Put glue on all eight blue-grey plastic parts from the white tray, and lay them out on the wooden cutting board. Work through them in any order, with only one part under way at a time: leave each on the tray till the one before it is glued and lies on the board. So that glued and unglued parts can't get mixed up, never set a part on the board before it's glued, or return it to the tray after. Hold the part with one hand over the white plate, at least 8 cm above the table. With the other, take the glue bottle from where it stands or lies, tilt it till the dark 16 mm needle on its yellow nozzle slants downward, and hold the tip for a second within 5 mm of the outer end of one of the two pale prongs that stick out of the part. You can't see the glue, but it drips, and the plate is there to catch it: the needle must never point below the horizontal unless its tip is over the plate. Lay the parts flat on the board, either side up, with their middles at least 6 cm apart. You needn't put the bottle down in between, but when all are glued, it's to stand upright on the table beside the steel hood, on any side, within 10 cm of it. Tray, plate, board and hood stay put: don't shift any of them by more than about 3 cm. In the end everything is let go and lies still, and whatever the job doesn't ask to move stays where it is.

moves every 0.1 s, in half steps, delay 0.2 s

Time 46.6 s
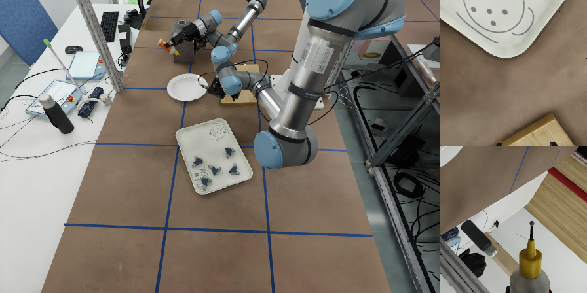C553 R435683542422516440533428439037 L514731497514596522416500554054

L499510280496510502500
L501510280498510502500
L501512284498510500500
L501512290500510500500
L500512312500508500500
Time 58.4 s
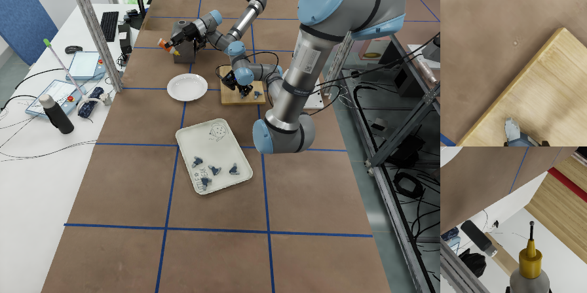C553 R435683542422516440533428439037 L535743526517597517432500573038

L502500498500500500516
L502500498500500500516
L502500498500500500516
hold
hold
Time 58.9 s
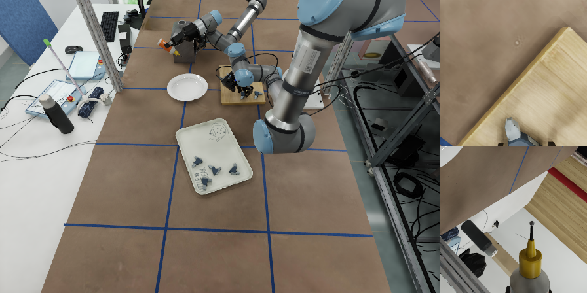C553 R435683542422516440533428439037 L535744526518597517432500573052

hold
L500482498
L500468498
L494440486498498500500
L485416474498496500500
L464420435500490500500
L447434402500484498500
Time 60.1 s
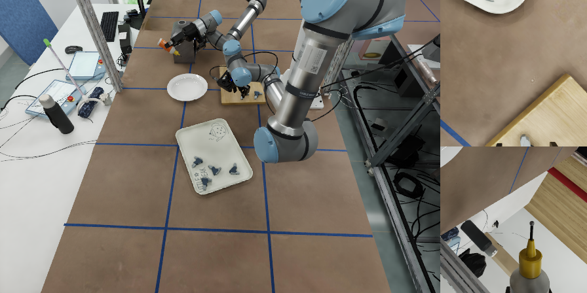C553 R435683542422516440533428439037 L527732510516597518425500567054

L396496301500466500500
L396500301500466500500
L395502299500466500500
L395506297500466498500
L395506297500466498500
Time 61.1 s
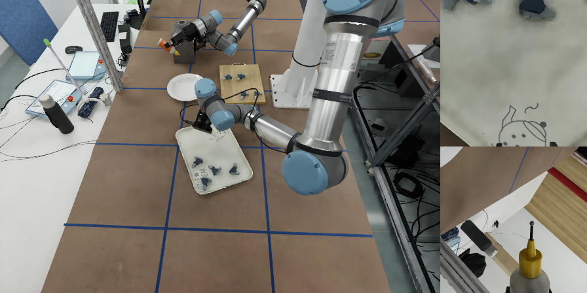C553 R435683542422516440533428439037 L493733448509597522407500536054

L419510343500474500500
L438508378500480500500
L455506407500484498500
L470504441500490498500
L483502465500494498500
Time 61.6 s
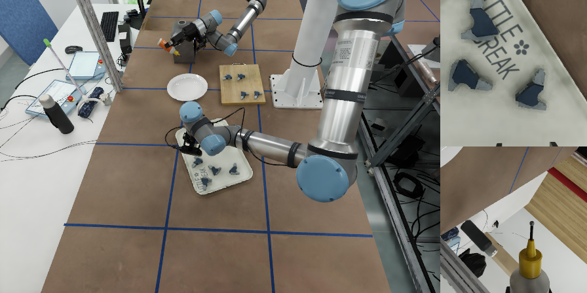C553 R435683542422516440533428439037 L481734425505597523403500523054

L491500480
L496500490
L498498496
L498498498
hold
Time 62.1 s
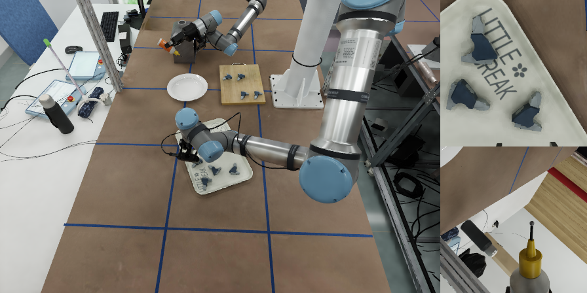C553 R435683542422516440533428439037 L479735420505597523402500520054

hold
L498510496
L496520494500496500500
L496544490
L496564490500494500500
L496572492
L498572494
L498564496
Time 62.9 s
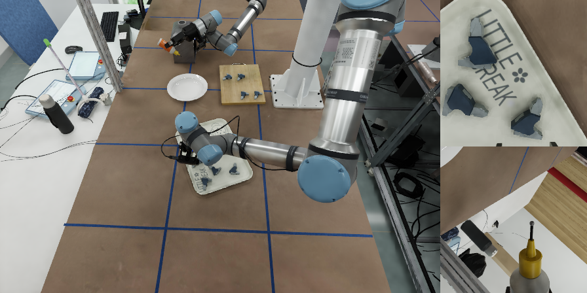C553 R435683542422516440533428439037 L479738419505597524402500519054

L500554498
L500540498
L500526500
L500514500500500500460
L500504500500500500460
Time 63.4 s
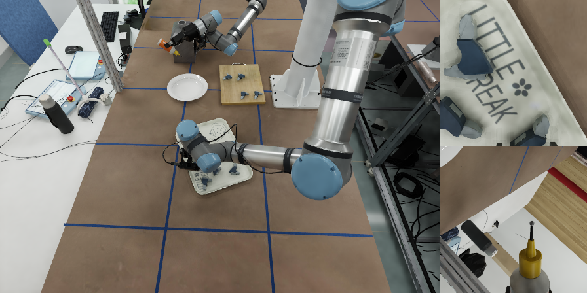C553 R435683542422516440533428439037 L478747419505597524402501518054

L500500500500500500460
hold
L500500500500500500460
L500500500500500500463
L500500500500500502463
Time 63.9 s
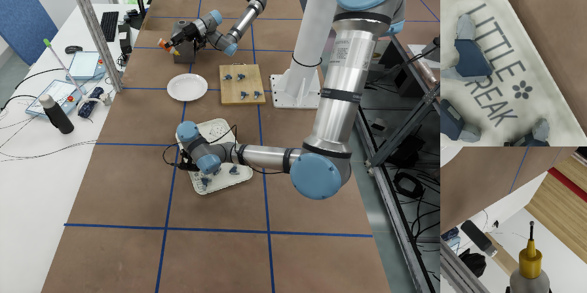C553 R435683542422516440533428439037 L478748418505597524402501518038

L500484500500500502463
L500470500
L496430510500508502490
L495396518498516502490
L490384558496548506490
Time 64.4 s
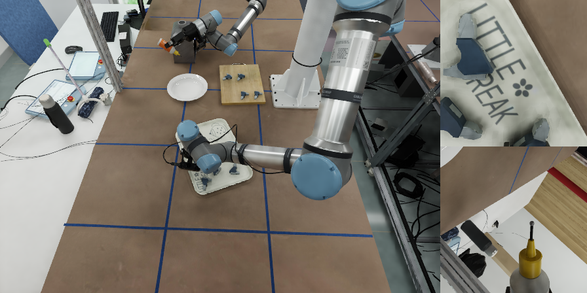C553 R435683542422516440533428439037 L478747419504597524402500518038

L485380593494576510490
L478400635492610514490
L473418669491636518490
L468434689489654520490
L466446701487664524490
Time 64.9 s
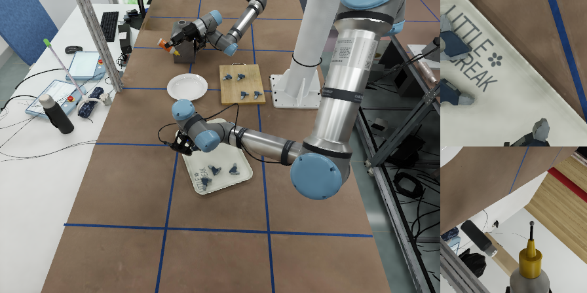C553 R435683542422516440533428439037 L476730431507598519414497551038

L467452709487666526490
L465454713489666528490
L465454715493660532490
L463454717495656534490
L463454717501646540490
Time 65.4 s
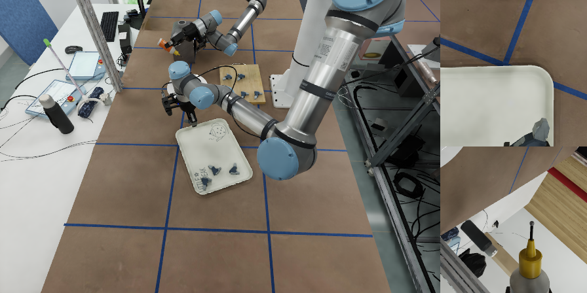C553 R435683542422516440533428439037 L470722462505600507482494598038

L461456719505638544490
L461458719516624548490
L461456721524614549490
L459450713526600547490
L459446707527588543490
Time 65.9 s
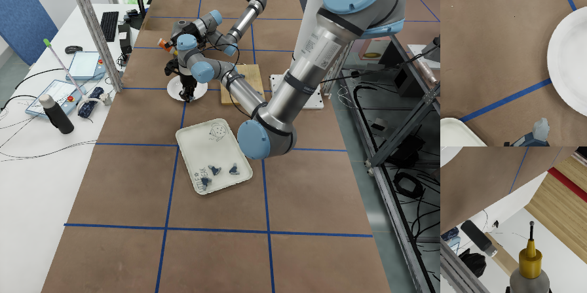C553 R435683542422516440533428439037 L465716491491599511548495587038

L460440683523568533490
L461436661517550525490
L468442625511532516490
L473450595506518510490
L478462567504510506490
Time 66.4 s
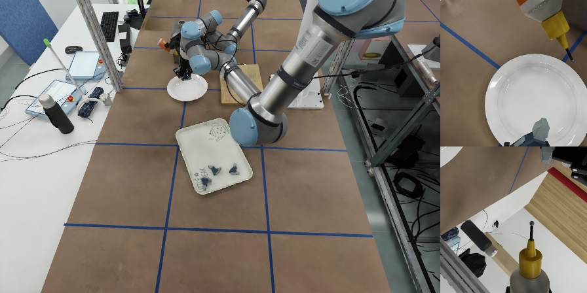C553 R435683542422516440533428439037 L458707522480593530582499557038

L484470549
L489480530
L493486518
L494492508
L496496504
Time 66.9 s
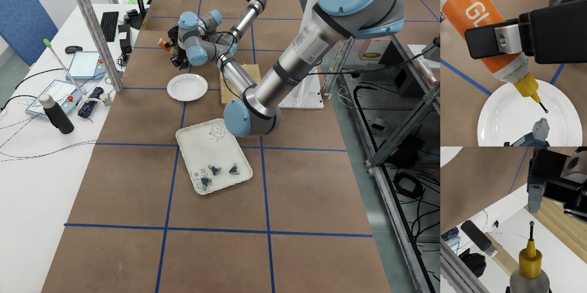C553 R435683542422516440533428439037 L456702530479592533584500554038

hold
hold
hold
hold
hold
hold
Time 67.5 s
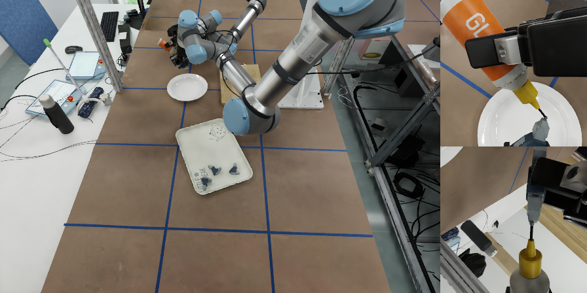C553 R435683542422516440533428439037 L455701531479592533584500554038

hold
hold
hold
hold
hold
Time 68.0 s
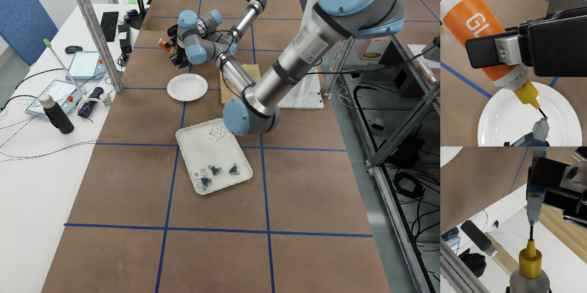C553 R435683542422516440533428439037 L455701531479592533584500554038

hold
hold
hold
L506510488
L511518478
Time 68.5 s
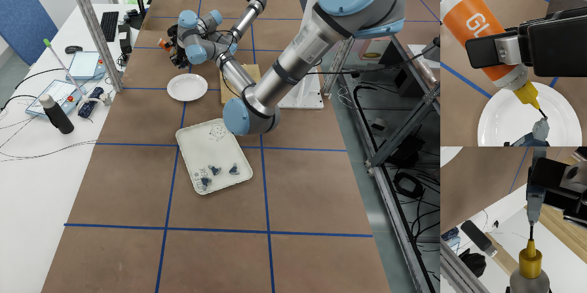C553 R435683542422516440533428439037 L455702531479592533584500554038

L539538457498488494490
L566554442498476490490
L614562448493446480490
L653564457489420470490
L685558472487398460490
L706554481485384456490
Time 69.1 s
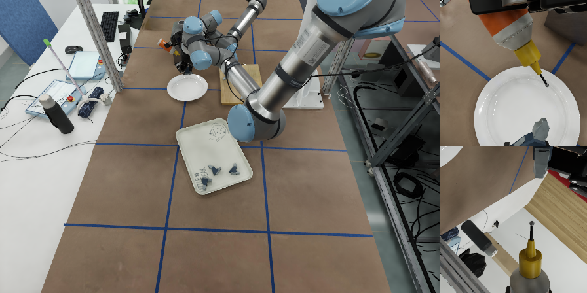C553 R435683542422516440533428439037 L465708524480594529576496565038

L718550489484378452490
L724548493484374450490
L726548501484374450490
L726546509486376448490
L725546523490382448490
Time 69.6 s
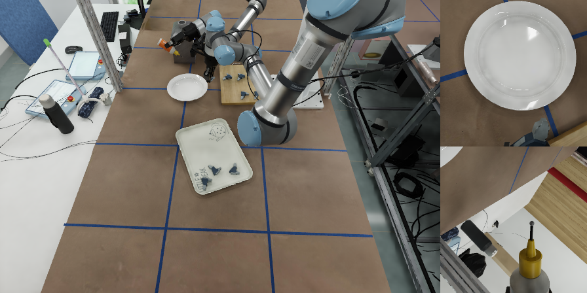C553 R435683542422516440533428439037 L493716522490599514529490595038

L725546537494386446490
L720544561500398446490
L715542579506406446490
L699544600512420450490
L688548610517432453490
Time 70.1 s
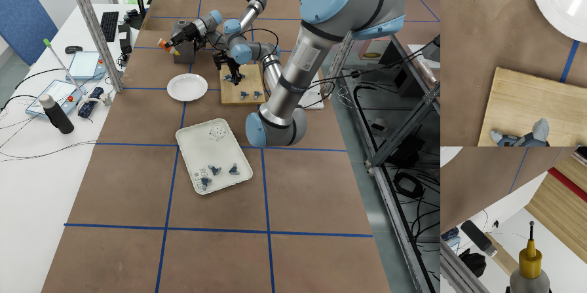C553 R435683542422516440533428439037 L529723527513599511462495592038

L653566599517446461490
L623578586515458468490
L582582557511472478490
L549582536508484486490
L527572519504492492490
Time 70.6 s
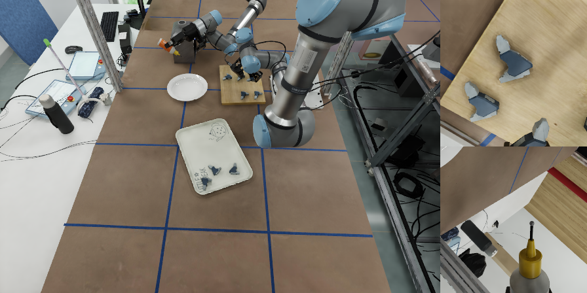C553 R435683542422516440533428439037 L552732542528593525435499576038

L512560510
L506544504
L504528502
L504514502500500500516
L504502504500500500516
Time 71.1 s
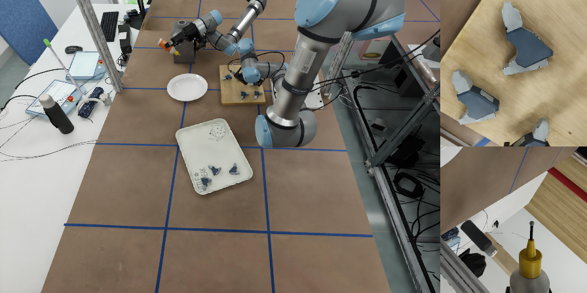C553 R435683542422516440533428439037 L555741544530591528432500573038

L504498504500500500516
L504498504500500500516
L502498502500500500516
L502498504
L502498504
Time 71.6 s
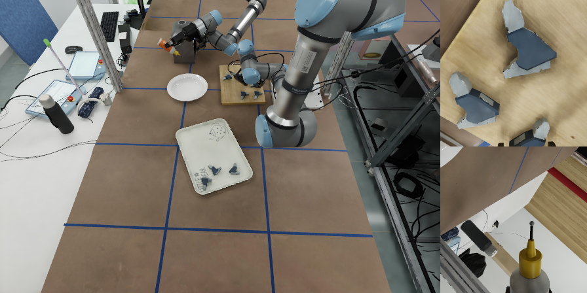C553 R435683542422516440533428439037 L555742544530591528432500573052

L502498504
L502498504
L502498504
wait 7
L500486498
L500472498
L496442486500504500500
L491418472500510502500
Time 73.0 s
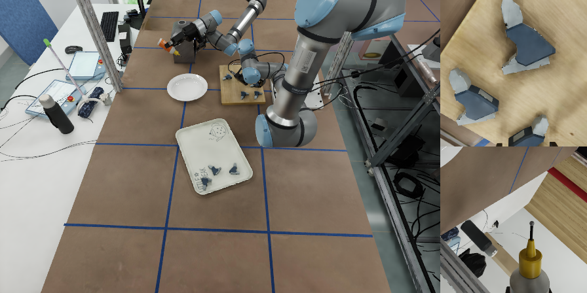C553 R435683542422516440533428439037 L555741545530591528432500573054

L480424429498528504500
L473436393498544506500
L463458349496562510500
L456476319496574512500
L450486300496582512500
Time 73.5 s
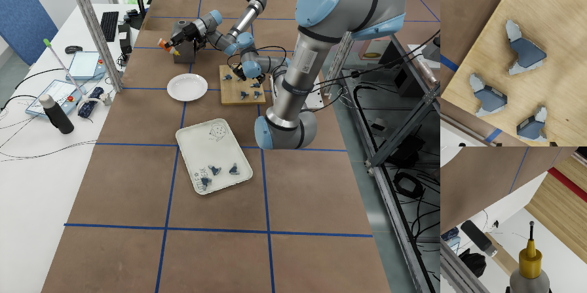C553 R435683542422516440533428439037 L553731536531592523442499581054

L447494288496588512500
L445496284496590512500
L445498280496592512500
L445500280496592510500
L445502280498592510500
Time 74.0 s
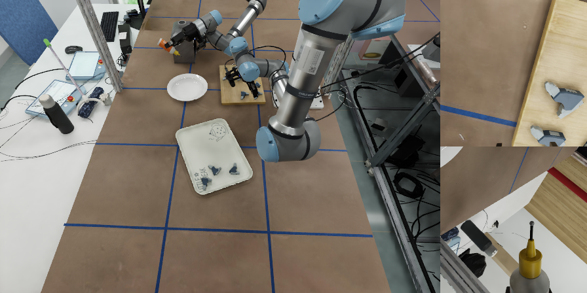C553 R435683542422516440533428439037 L545730505531595508483498598054

L443504278498592510500
L443506278498592508500
L441506278498592508500
L441508280500592506500
L441508280500592504500
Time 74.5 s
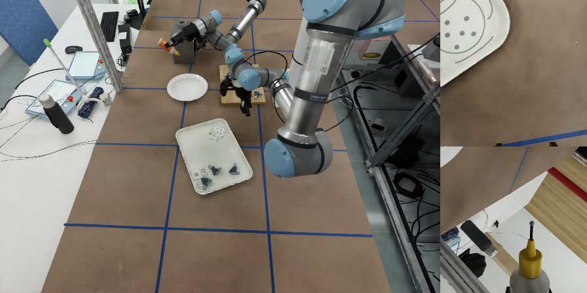C553 R435683542422516440533428439037 L537731472525596493531499595054

L441510280500590504500
L441510280500592502500
L443510280500592502500
L443512284500590500500
L445512288500588500500
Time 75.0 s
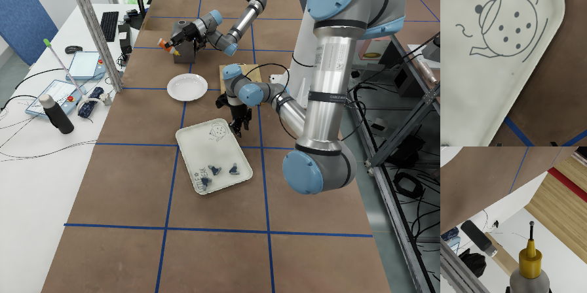C553 R435683542422516440533428439037 L529732443518597484568500574054

L450510310500578500500
L456512327498570500500
L466508367498554500500
L475506399498540500500
L484504434500526500500
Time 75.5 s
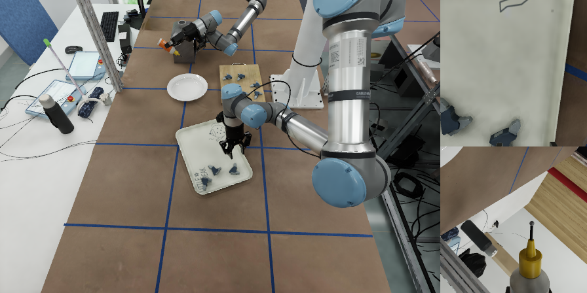C553 R435683542422516440533428439037 L520734411509597478594500535054

L491504458500516500500
L495502476500508500500
L498502486
L498502490
L500502492
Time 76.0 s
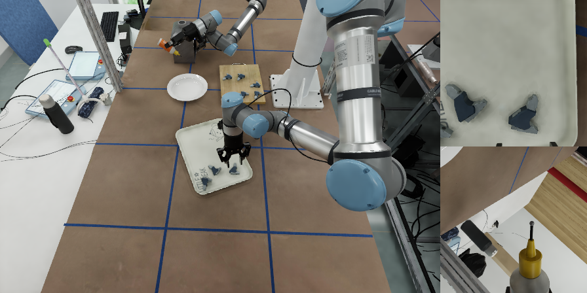C553 R435683542422516440533428439037 L518734404506597477597500524054

L500502494
L500502494
L500502496
L500500496
L500500496
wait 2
L498510500
L498522504
L496544508
L496564514500498500500
L498570512
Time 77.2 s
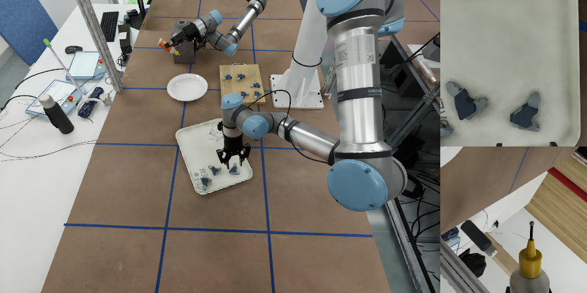C553 R435683542422516440533428439037 L518735403506597476597500524054

L498572510
L500562508
L500554506
L500538504
L500526504
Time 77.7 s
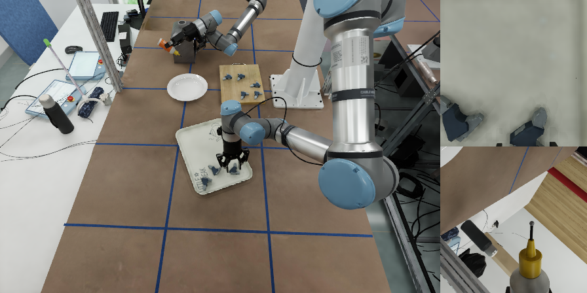C553 R435683542422516440533428439037 L517746404506597476597500525054

L500512504500500500460
L500502504500500500460
L500498504500500500460
L500498504
L500498504500500500460
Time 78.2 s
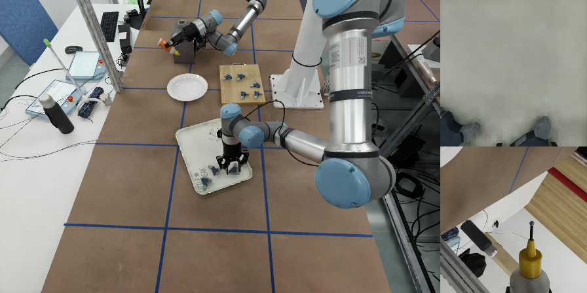C553 R435683542422516440533428439037 L517748404506597476597500525050

L500498504502500500462
L500498504502500500462
L500498504502500500462
hold
hold
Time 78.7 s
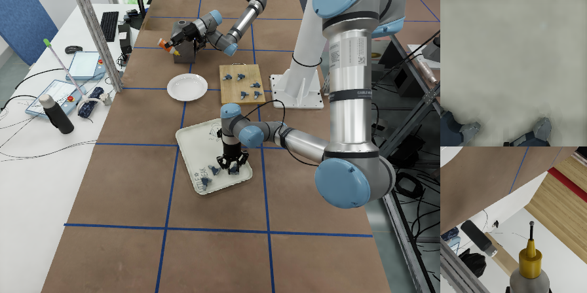C553 R435683542422516440533428439037 L517748404506597476597500525039

hold
hold
hold
hold
L500486498
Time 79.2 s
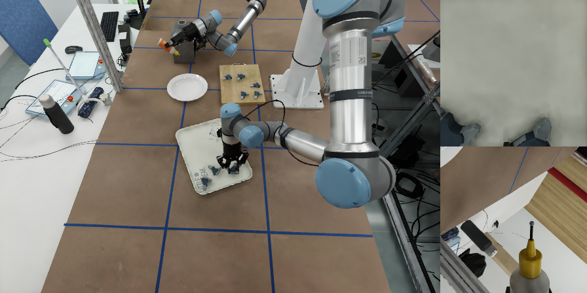C553 R435683542422516440533428439037 L518748405506597477597500525039

L500472498
L496434506
L491402516
L474388549504496502490
L459386581506492504490
L438404620510488506490
L423424651514486506490
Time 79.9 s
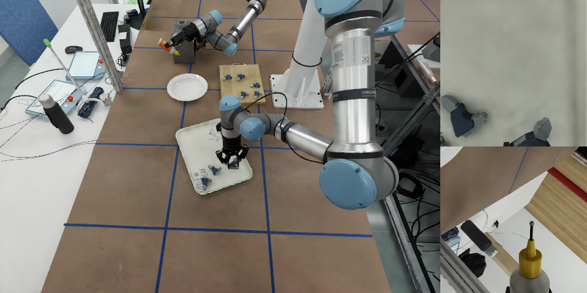C553 R435683542422516440533428439037 L516736408506597478596500526039

L412442673516484505490
L404452685518482507490
L400460689518482507490
L400464691518482507490
L398464693520482507490
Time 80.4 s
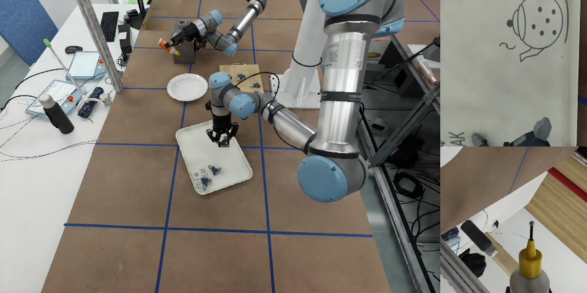C553 R435683542422516440533428439037 L503726432504599486594500534039

L398464693520482509490
L398464695522484509490
L398464695524484511490
L398464695526484513490
L398464695529484515490
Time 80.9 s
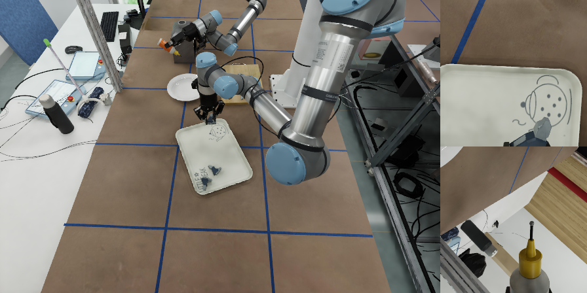C553 R435683542422516440533428439037 L488721461501600497591500542039

L396464697533486517490
L396464697535486519490
L396464697539488521490
L396462697541488523490
L402456691537490521490
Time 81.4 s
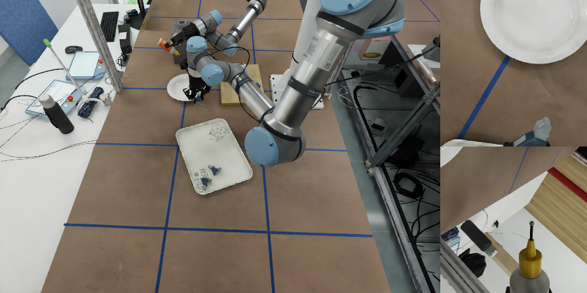C553 R435683542422516440533428439037 L473716491492599514587500549039

L408452685535492521490
L423446667527494515490
L437442648520496513490
L454448618512496508490
L467454591506498506490
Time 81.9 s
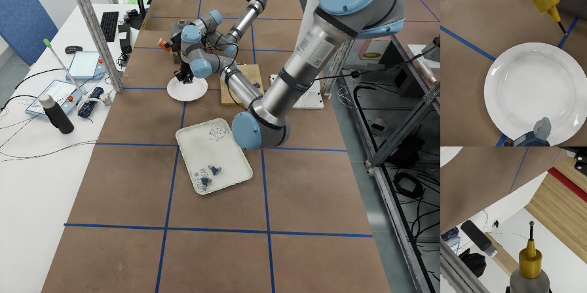C553 R435683542422516440533428439037 L460709515482594529585500553039

L478464565
L484472549
L489482530
L493490518
L494496510
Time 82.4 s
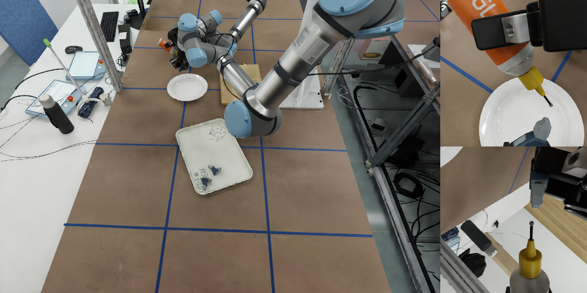C553 R435683542422516440533428439037 L456702529479592533584500554039

L496498504
L496500502
hold
hold
hold
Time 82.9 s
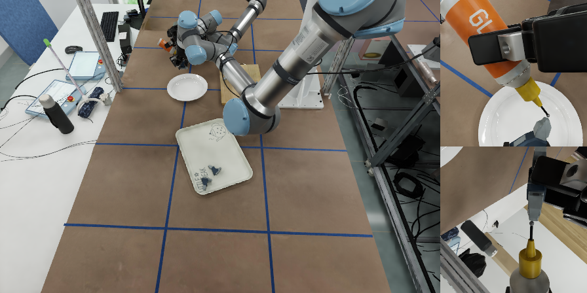C553 R435683542422516440533428439037 L455702530479592533584500554039

hold
hold
hold
hold
hold
hold
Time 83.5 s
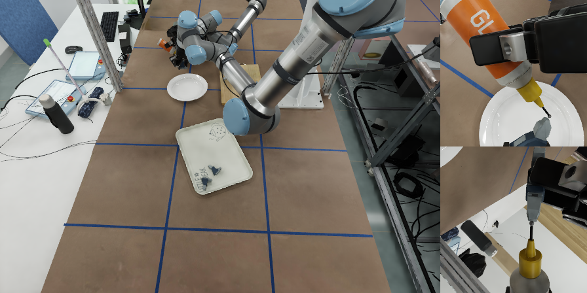C553 R435683542422516440533428439037 L455702530479592533584500554039

hold
hold
hold
hold
L502500502
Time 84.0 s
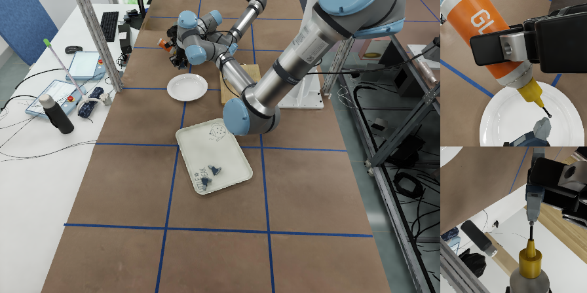C553 R435683542422516440533428439037 L455702530479592533584500554039

L504500504
L502500502
hold
hold
hold
hold
L500500500
hold
hold
hold
hold
L500498500
L500498502
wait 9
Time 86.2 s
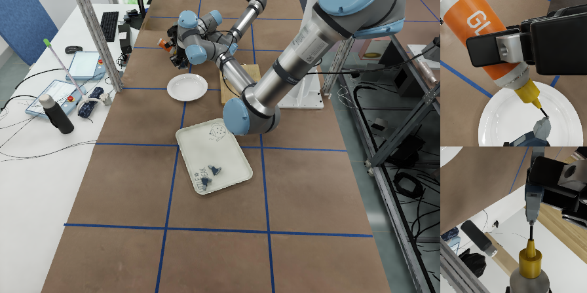C553 R435683542422516440533428439037 L455702531479592533584500554039

hold
hold
hold
hold
hold
